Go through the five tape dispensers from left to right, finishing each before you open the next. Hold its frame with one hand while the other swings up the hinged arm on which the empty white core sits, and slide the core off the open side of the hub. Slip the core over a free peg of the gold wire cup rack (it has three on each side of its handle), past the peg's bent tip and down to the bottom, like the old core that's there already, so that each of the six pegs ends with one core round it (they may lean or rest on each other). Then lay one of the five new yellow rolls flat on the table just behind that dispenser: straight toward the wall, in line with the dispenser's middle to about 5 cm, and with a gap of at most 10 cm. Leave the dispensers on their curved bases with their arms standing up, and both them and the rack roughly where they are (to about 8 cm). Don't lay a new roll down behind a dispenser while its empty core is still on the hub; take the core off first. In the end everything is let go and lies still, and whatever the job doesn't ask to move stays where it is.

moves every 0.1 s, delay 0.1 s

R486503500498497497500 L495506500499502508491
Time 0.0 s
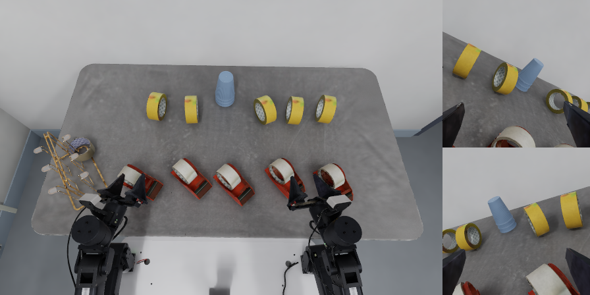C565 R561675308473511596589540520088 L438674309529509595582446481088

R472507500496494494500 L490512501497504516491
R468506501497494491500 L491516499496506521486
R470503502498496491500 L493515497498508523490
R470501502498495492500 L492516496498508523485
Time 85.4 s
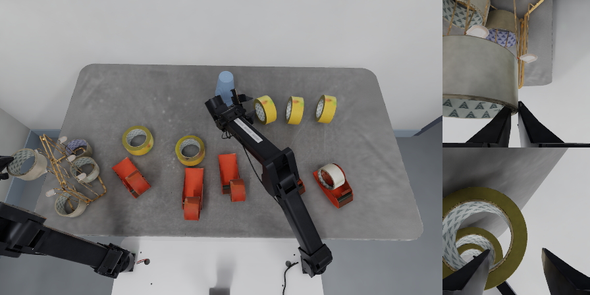C565 R534704391565539565468436570045 L348671321522571568404505526005

L497498499
L497498499
L497497500
L498497500
L499498500
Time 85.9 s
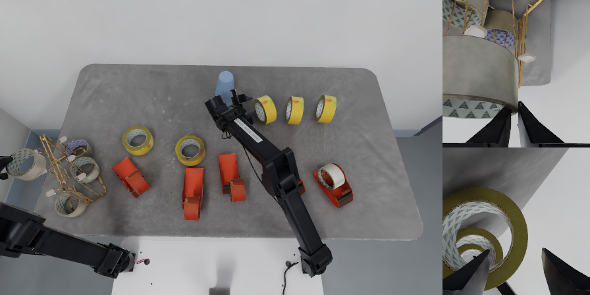C565 R534704391565539565468436570045 L347671321521570568403504525005

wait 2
R507505511 L500508499501502501496
R515511522 L500517497503503500496
R520512524 L499524499503504500496
R519508520 L500524502503505500496
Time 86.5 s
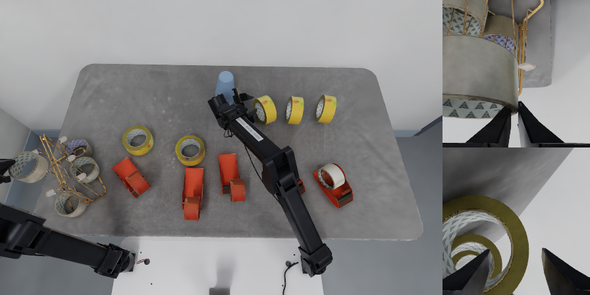C565 R539708397565539565468437571045 L347677320522570568404504527005

R510503514500500500460 L501526504504506500496
R506502510500500500460 L501529504504507499496
R504501505500500500470 L500530504504508499496
R502503503500500501481 L501529504504509498496
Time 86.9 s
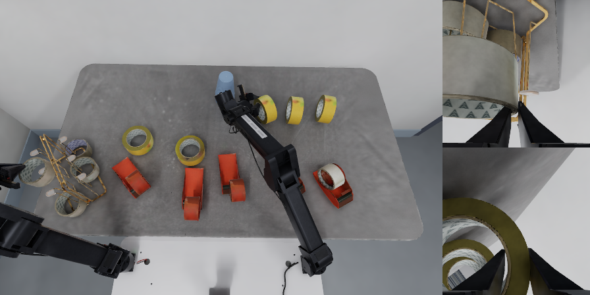C565 R542708400566539565468436570019 L347688321528567568406504534005

R502503502500500501481 L502527503504509498496
R502503501500500501481 L503526503504508498496
R497489499 L503525503503507498496
R493476496 L503524503503507499496
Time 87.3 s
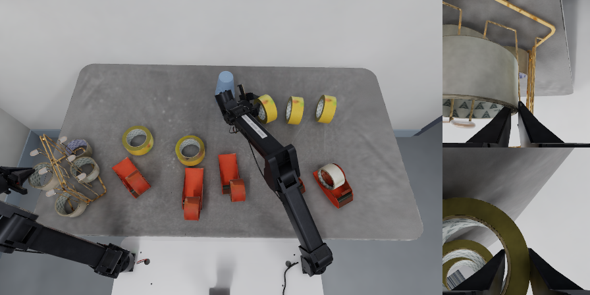C565 R541708400565540565468437571019 L347698321536565567410506543005

R494477496 L503515502503505499496
R495479496502501506490 L504516503503505499496
R498481495502501512490 L505519503503505498496
R500483497503501510490 L505516503502504498496
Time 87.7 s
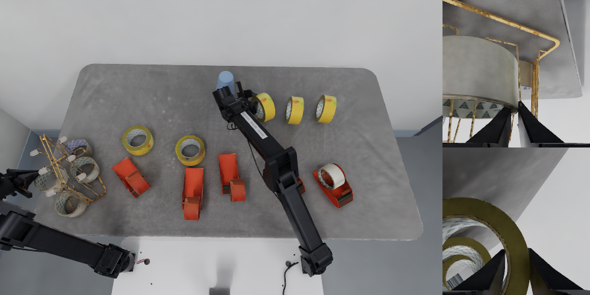C565 R538704399560546565473436571019 L348706322541563566413505549005

R500483495503502510490 L505513502502503499496
R500486493503503511490 L505512503502503499496
R499488492502503512490 L505513502502502498496
R500487495502503509490 L504510502
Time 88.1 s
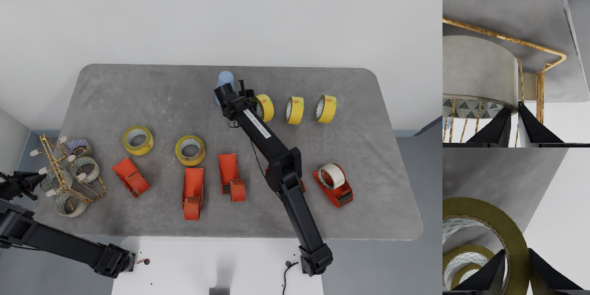C565 R537702397554554564484432571019 L349710322543562566414506551005

R501488495502503507490 L503507502502501499518
R501488494502503507490 L503506502501502499518
R500487494502503508490 L503507502501502499512
R499487494501503509490 L503507502
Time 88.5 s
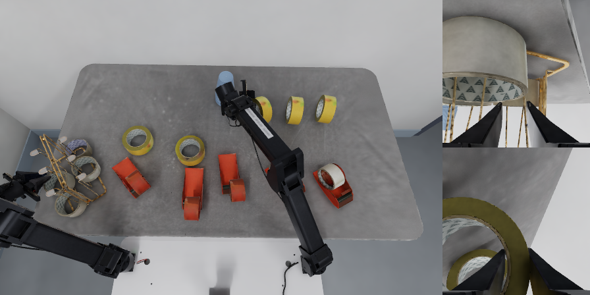C565 R536702395550560562492432572019 L349713322544561566415505552022

R500488493501504508490 L503507501
R501487496502503505490 L503506501
R502486499503502502490 L503504501
R502486501503501501490 L503503501
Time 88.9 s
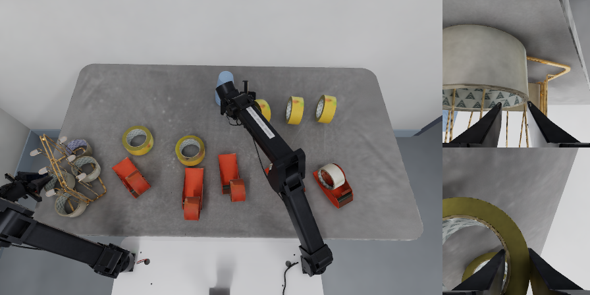C565 R535703393547565560499433574019 L349714322544561566415505552022

R503486501503501500490 L503503501
R503486501503501500490 L503502501
R503486501504502500490 L503502501
R503489501503501500490 L503502500
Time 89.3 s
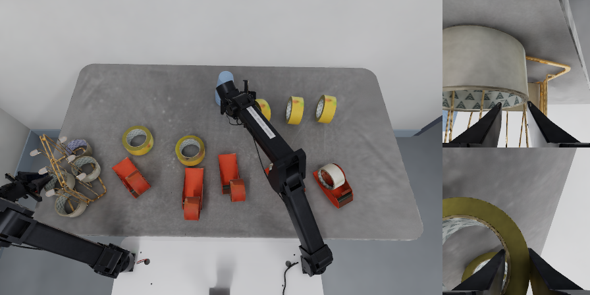C565 R535701393546565561499432573019 L349714322544561566415504552022

R502493501 L502502500
R501497501 L502502499
L502502499
L501502499
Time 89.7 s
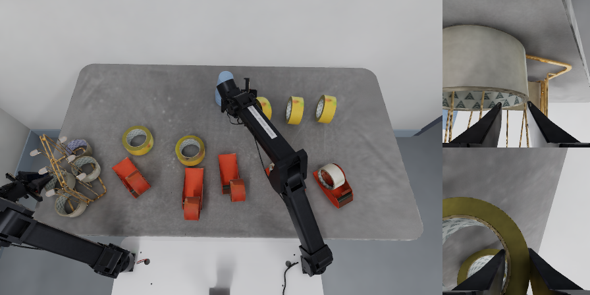C565 R535699393547564561500431572019 L350714323545560567415505553022

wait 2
R496501493498503508490
R491501486497505516490
R487505481495506521490
R484506480494506522490
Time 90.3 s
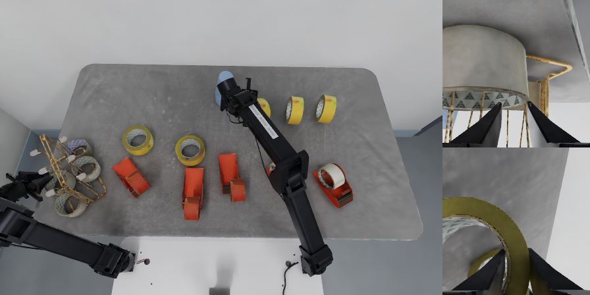C565 R533699389540571558513433573019 L350714323545560567415505553022

R483507480494506523490 L495490491
R481507481494506523490 L490480483
R481507483494506523490 L488470479502501503500
R481508483493506523490 L489465480505503506500
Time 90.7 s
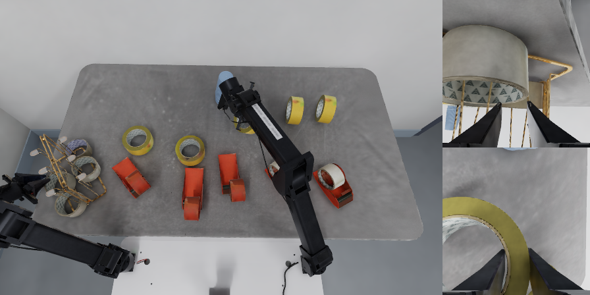C565 R528700383524583551536444574019 L347710317545562564416506554022

R482509484493506524490 L498463484507507512500
R482509485494506524490 L505461486509510517500
R483509487495506524490 L510462489510511519500
R483509487495506524490 L514465491510511519500
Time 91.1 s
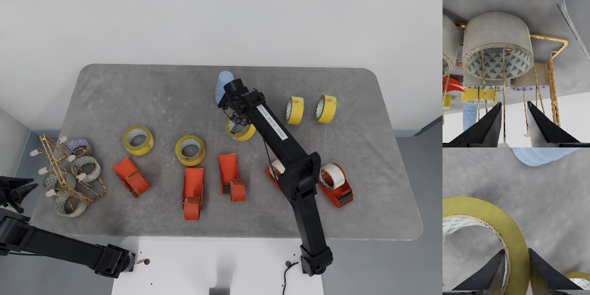C565 R523704377505590543555461574019 L349698311543566562424489564022

R484510489495506525490 L518467493510511519500
R484510490495506525490 L520467494510511519500
R486510492495506525490 L522468496511511518500
R487510494495505525490 L523469498511512518500
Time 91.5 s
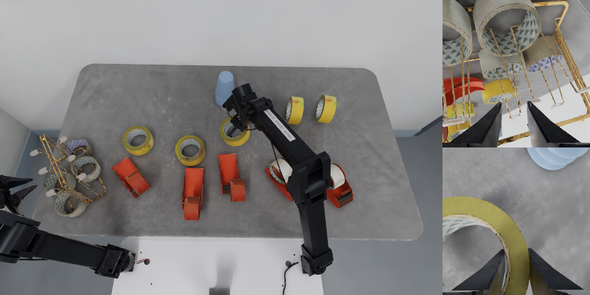C565 R520709373485591539570482570019 L358688307538569562439469573022

R489517497496504522490 L526471500511513518500
R490523498497503518490 L527473502511514518500
R491524498498501511490 L529475504511515517500
R491520499499499507490 L530477505511515516500
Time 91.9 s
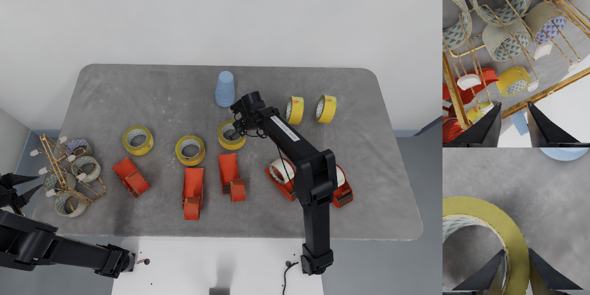C565 R520717372472588537576497565019 L370680306536570561461452578022

R491516499499498505521 L531479507511516516500
R492516497498498504521 L531481508511516515500
R493510497498498504516 L532484510511517514500
R495508495497499503500 L533485511511517513500
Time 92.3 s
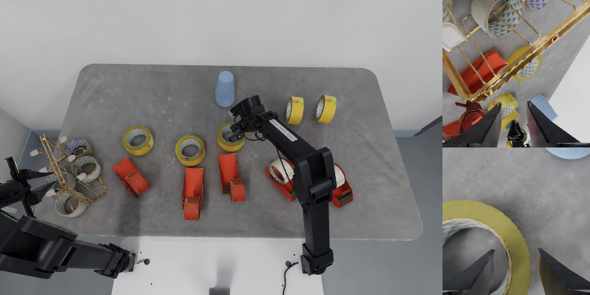C565 R518721374469587539576497565039 L383675308538571559487441580022

R496507494497499503500 L533487511512517513500
R496507494497499502500 L532489512512517513500
R500493491497499502500 L532490513512518512500
R503479487497499502500 L533491514512519511500
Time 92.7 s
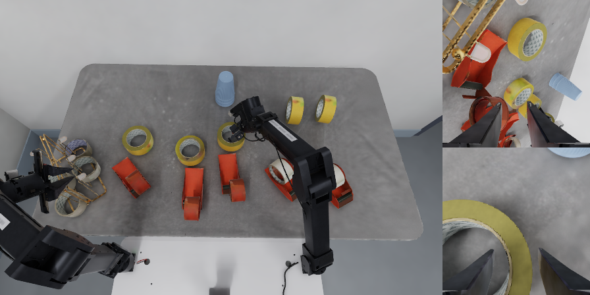C565 R518721373469587538576498565039 L397674311543572555514435574022

R508469484498498502500 L533492513513519510500
R510468483498498502500 L533493513513518509500
R515478476497497501509 L533493513514518509500
R518486471497497500509 L533494514514519508500
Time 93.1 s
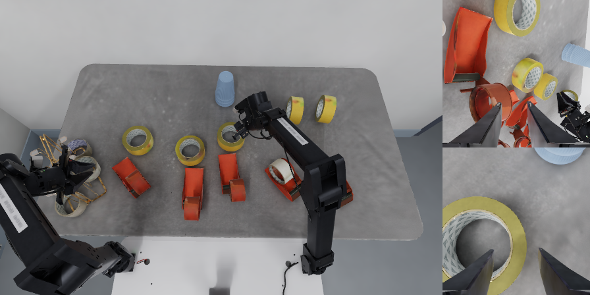C565 R523708368468587538575499566043 L411674314550572549538431562022

R520491469497497500510 L532494513514519508500
R519493469498496501507 L532495513514519507500
R520496468498496502509 L533494513515518507500
R520498468498497502506 L534495514515518506500
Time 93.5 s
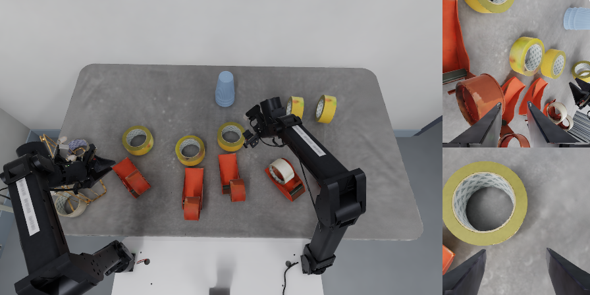C565 R532705356468588536574500567056 L425676316556571542557430543022

R520498470499498502509 L534494514516519505505
R519498470499498502506 L534495514516519505505
R520497471500498502509 L535494513517518504500
R520497471500498502506 L536494513517518503500
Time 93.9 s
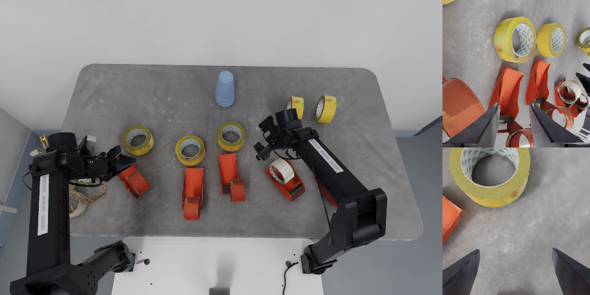C565 R541704345467588535574500567066 L439678319561571536570431518026

R520498471500499502509 L536494514517518503500
R520499470499499503506 L536494514517518503500
R520499469499499503509 L535494514517518502500
R520499469500499503507 L536494514517517501500
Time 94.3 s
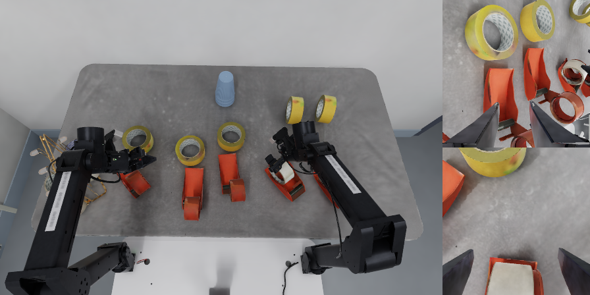C565 R550703335467587537575500566077 L452680322565570530575434492026

R519500468500499503508 L537494514517517501500
R518501468500500503505 L537493514518517501500
R517502467500500503505 L537492514518517501500
R517503467500500502500 L538492513518517500500
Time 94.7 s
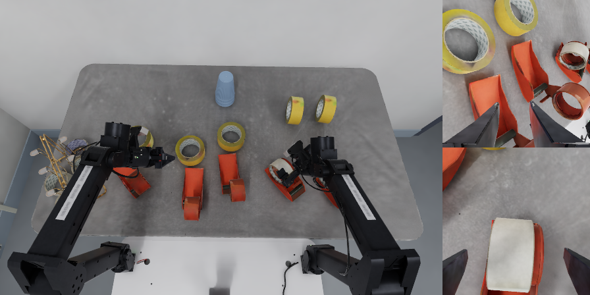C565 R559703323467586539577500564086 L466683325567570525574441466026

R516504467500500502500 L538491513519518500500
R516505467501500503500 L538490513519518500500
R515506467501501503500 L538490513519517500500
R514507467502502503500 L539491513519517500500
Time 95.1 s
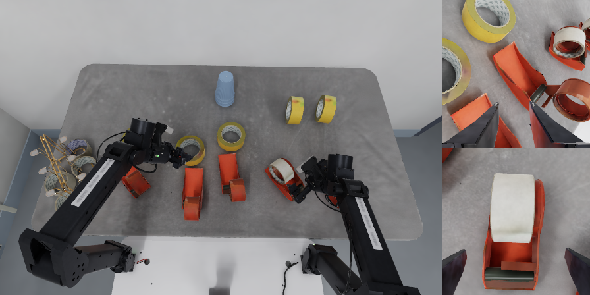C565 R568704312469585542579499561087 L480686328569569521566452442026

R513511469503503505500 L539491513519517500500
R512515472504504506500 L539491513519517500500
R502518485504502506500 L539491512519517500500
R493518497504499506500 L539491512519518500500
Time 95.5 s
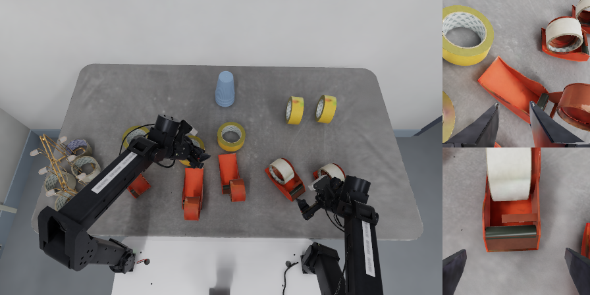C565 R574710302469582547584500555087 L494689331569570519554468422026

R493509503504498504500 L539491512518518499500
R495501503502498503500 L539491512518517499500
R495499501501499503500 L539491512518517499500
R494499499501499503500 L540491511518518499500
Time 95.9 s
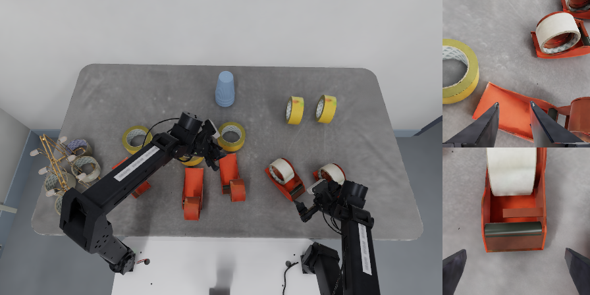C565 R573713303468581549583500555087 L508691334568571517537486408026

R495498499501499503500 L540492511517518498500
R494499498501498503500 L540492511517517498500
R496500498 L539492511517517498500
R498500499 L539492511516518498500
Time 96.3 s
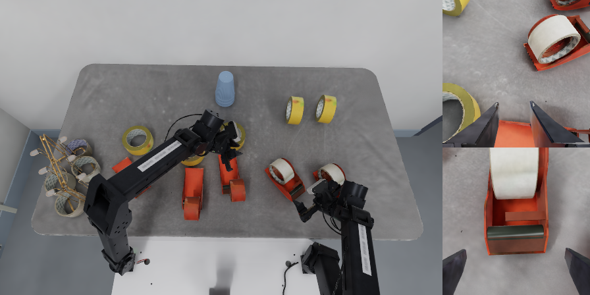C565 R572713303465580550583501556087 L522693337569571515517504402026

L539494510516518497500
L538496508515518498500
L539497505515518498500
L537498504514518498500
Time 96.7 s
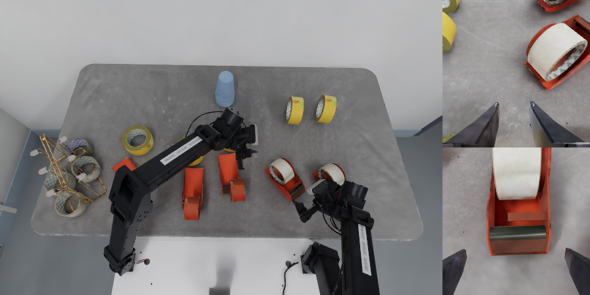C565 R572713303465579550582501557087 L536696340570571512495522402026

L525495502510513497500
L519496501508511496500
L520495501508510496500
L521496500508510496500
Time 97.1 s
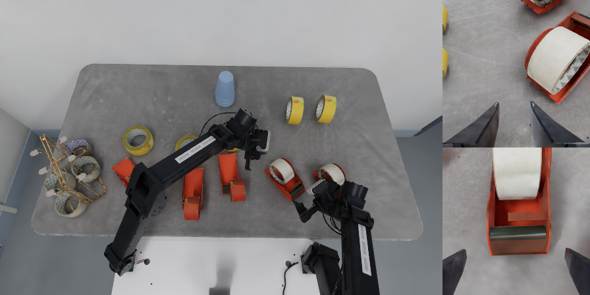C565 R572713303465579550582501557087 L543700340570571510481532407026

L518495499506509496500
L513492501504506496500
L510492500503505495500
L510493499502504495500
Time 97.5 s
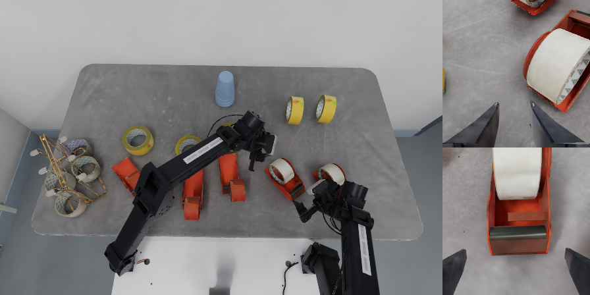C565 R572713303465579550582501557087 L547702339569572509474536410026

L512493499502504495500
L512493500502503495500
L511492500502503495500
L511491500502503494500
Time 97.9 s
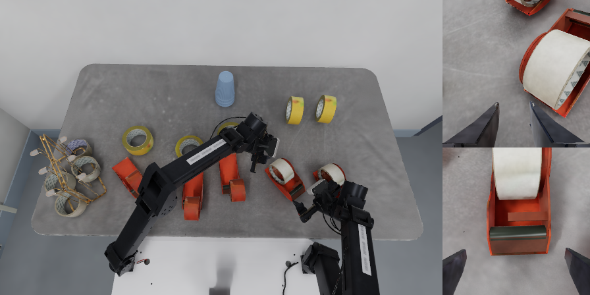C565 R572713303465579550582501557087 L549704338569572508472537411026

L509490501502503494500
L507488502501502494500
L506489502501502495500
L506489502501502495500
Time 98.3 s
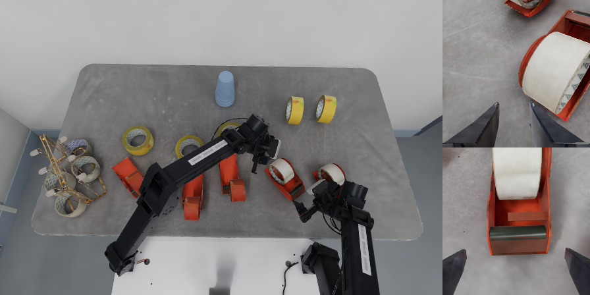C565 R572713303465579550582501557087 L550704338569572509472538412026

L505489501500502495500
L505489501500502495500
L505490501500502495500
L503493501500501496500
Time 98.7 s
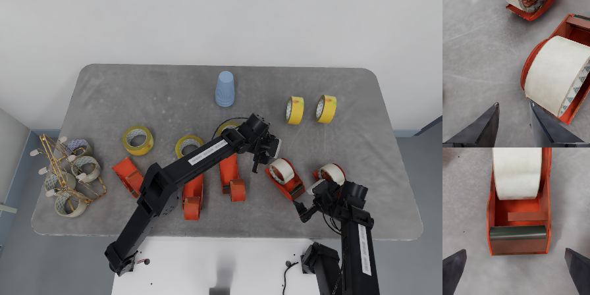C565 R572713303465579550582501557087 L551702338572569508471539413026

L501496501
L500498500
L500498500
L500498500
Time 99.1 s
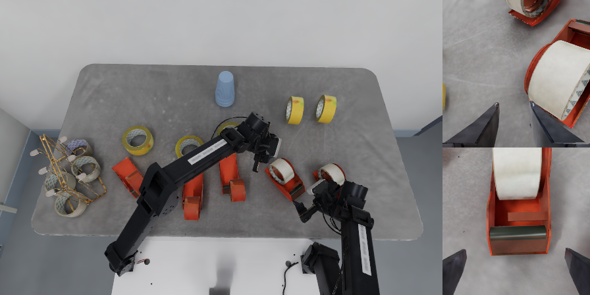C565 R572713303465579550582501557087 L552702338573568507472539413026

hold
hold
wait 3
R500503504500499500500
R500505509500498500500
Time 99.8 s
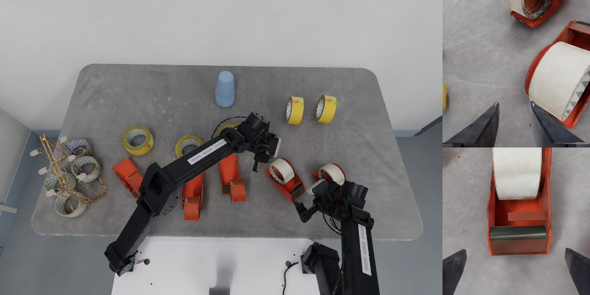C565 R572713303464580549582502557087 L552702338573568507472539412026

R497512512
R494518513
R495518511
R498514510
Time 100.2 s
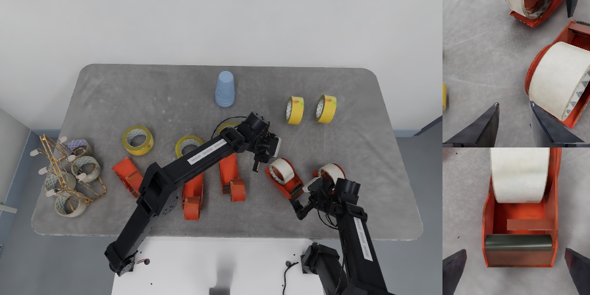C565 R569719306462579548581503559087 L552702338573568507472539412026

R500510508
R500508506
R501504503500501499467
R502502502500501499467
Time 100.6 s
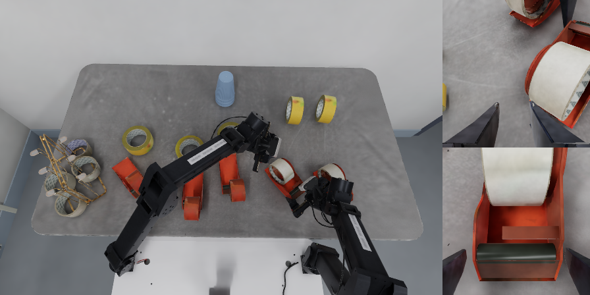C565 R569722308463579548581502559073 L552702338573568507472539412026

R502501501500501499481
R502501501500501499486
R502501501500501499486
R502501501500501499486
R502501500
